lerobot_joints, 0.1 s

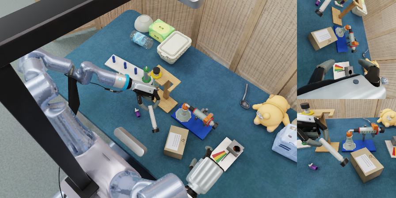R joints -18 -94 4 -110 -117 90 -30, 257 -221 254, 65 45 -61, 73 -15 67, 54, tips 3 62 133, 5 137 141, -7 87 84, -25 86 81, -44 91 80. L joints -19 -82 -46 -104 13 0 61, 311 68 160, -43 -71 -55, 89 -45 -12, 17, tips -1 73 134, 1 115 142, 11 83 87, 29 84 82, 48 90 80. Camera -112 -302 1196, 38 34 -86, 67 -74 0
{"right_j1.pos": -17.9, "right_j2.pos": -94.3, "right_j3.pos": 3.8, "right_j4.pos": -110.4, "right_j5.pos": -116.9, "right_j6.pos": 90.0, "right_j7.pos": -29.5, "right_grip.pos": 54, "right_thumb_x.pos": 3.3, "right_thumb_y.pos": 62.4, "right_thumb_z.pos": 132.9, "right_index_x.pos": 5.1, "right_index_y.pos": 136.9, "right_index_z.pos": 140.6, "right_middle_x.pos": -6.9, "right_middle_y.pos": 86.9, "right_middle_z.pos": 83.8, "right_ring_x.pos": -25.1, "right_ring_y.pos": 86.3, "right_ring_z.pos": 80.6, "right_little_x.pos": -44.3, "right_little_y.pos": 91.0, "right_little_z.pos": 80.2, "left_j1.pos": -18.6, "left_j2.pos": -82.2, "left_j3.pos": -45.8, "left_j4.pos": -104.5, "left_j5.pos": 12.5, "left_j6.pos": -0.3, "left_j7.pos": 61.4, "left_grip.pos": 17, "left_thumb_x.pos": -0.6, "left_thumb_y.pos": 72.9, "left_thumb_z.pos": 134.3, "left_index_x.pos": 1.1, "left_index_y.pos": 115.2, "left_index_z.pos": 141.7, "left_middle_x.pos": 11.1, "left_middle_y.pos": 82.6, "left_middle_z.pos": 86.8, "left_ring_x.pos": 29.0, "left_ring_y.pos": 83.6, "left_ring_z.pos": 82.3, "left_little_x.pos": 47.7, "left_little_y.pos": 89.6, "left_little_z.pos": 79.8}

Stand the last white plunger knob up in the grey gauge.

{"right_j1.pos": -17.9, "right_j2.pos": -94.3, "right_j3.pos": 3.8, "right_j4.pos": -110.4, "right_j5.pos": -116.9, "right_j6.pos": 90.0, "right_j7.pos": -29.5, "right_grip.pos": 52, "right_thumb_x.pos": 3.3, "right_thumb_y.pos": 62.4, "right_thumb_z.pos": 132.9, "right_index_x.pos": 5.1, "right_index_y.pos": 136.9, "right_index_z.pos": 140.6, "right_middle_x.pos": -6.9, "right_middle_y.pos": 86.9, "right_middle_z.pos": 83.8, "right_ring_x.pos": -25.1, "right_ring_y.pos": 86.3, "right_ring_z.pos": 80.8, "right_little_x.pos": -44.3, "right_little_y.pos": 91.0, "right_little_z.pos": 80.2, "left_j1.pos": -21.4, "left_j2.pos": -85.5, "left_j3.pos": -45.3, "left_j4.pos": -101.3, "left_j5.pos": 10.1, "left_j6.pos": -1.7, "left_j7.pos": 59.0, "left_grip.pos": 0, "left_thumb_x.pos": -0.6, "left_thumb_y.pos": 72.8, "left_thumb_z.pos": 134.3, "left_index_x.pos": 1.1, "left_index_y.pos": 114.7, "left_index_z.pos": 141.5, "left_middle_x.pos": 11.1, "left_middle_y.pos": 82.6, "left_middle_z.pos": 86.8, "left_ring_x.pos": 28.9, "left_ring_y.pos": 83.6, "left_ring_z.pos": 82.2, "left_little_x.pos": 47.7, "left_little_y.pos": 89.6, "left_little_z.pos": 79.9}
